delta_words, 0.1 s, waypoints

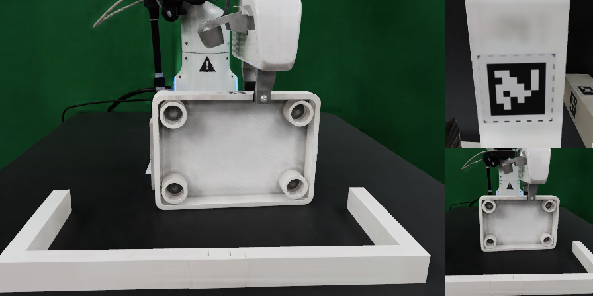R 44 80 536, 0 100 0, -13 0 99, 59. Camera 232, 0 28 96, 100 -1 0

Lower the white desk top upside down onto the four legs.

R down 6 near 4 tipaway 0 open 1
